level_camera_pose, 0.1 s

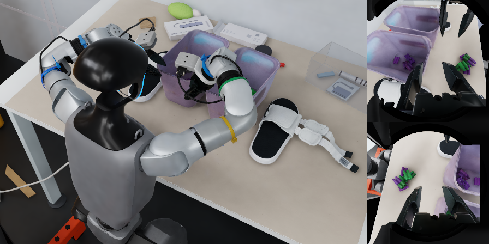R 19 771 832, -49 84 23, 31 -8 95, 45. L -66 757 914, 80 58 -15, -24 8 -97, 41. Camera 929, 0 74 68, 100 0 0
R505693458451584523531492595045 L484689478580558485476508403041

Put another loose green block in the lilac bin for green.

R495706449451587493499508600044 L475693470577556470459508409042
